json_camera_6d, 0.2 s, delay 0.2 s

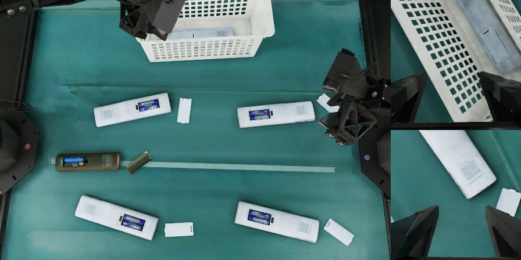R 281 -38 755, -36 7 93, 49 -83 26, 39. L -51 -257 719, 50 -10 86, -44 83 35, 48. Camera 809, 0 -26 -96
{"right": {"position": [0.281, -0.038, 0.755], "rotation": [-0.792, -0.551, -0.263, 0.494, -0.831, 0.255], "gripper": 0.039}, "left": {"position": [-0.051, -0.257, 0.719], "rotation": [0.746, 0.552, -0.373, -0.438, 0.828, 0.350], "gripper": 0.048}}

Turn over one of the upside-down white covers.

{"right": {"position": [0.319, -0.060, 0.784], "rotation": [-0.671, -0.704, -0.235, 0.666, -0.711, 0.227], "gripper": 0.040}, "left": {"position": [-0.041, -0.225, 0.709], "rotation": [0.554, 0.782, -0.286, -0.574, 0.608, 0.548], "gripper": 0.048}}
